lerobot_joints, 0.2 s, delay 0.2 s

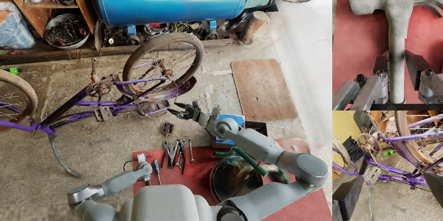R joints -142 -23 88 111 116 3 -20, 522 -59 556, 51 84 -18, 64 -51 -57, 79. L joints 43 -56 43 -90 -100 7 -62, 321 129 20, 24 6 -97, 23 -97 0, 21. Camera 66 -7 1555, 40 -2 -92, -5 -100 0
{"right_j1.pos": -142.0, "right_j2.pos": -22.9, "right_j3.pos": 87.5, "right_j4.pos": 110.6, "right_j5.pos": 116.0, "right_j6.pos": 3.0, "right_j7.pos": -20.0, "right_grip.pos": 78, "left_j1.pos": 43.4, "left_j2.pos": -56.0, "left_j3.pos": 43.4, "left_j4.pos": -90.0, "left_j5.pos": -100.1, "left_j6.pos": 6.7, "left_j7.pos": -62.2, "left_grip.pos": 21}

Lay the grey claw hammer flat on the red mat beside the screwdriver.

{"right_j1.pos": -142.0, "right_j2.pos": -22.9, "right_j3.pos": 87.5, "right_j4.pos": 110.6, "right_j5.pos": 116.0, "right_j6.pos": 3.0, "right_j7.pos": -20.0, "right_grip.pos": 78, "left_j1.pos": 43.5, "left_j2.pos": -56.0, "left_j3.pos": 43.4, "left_j4.pos": -90.0, "left_j5.pos": -99.8, "left_j6.pos": 6.5, "left_j7.pos": -62.1, "left_grip.pos": 40}
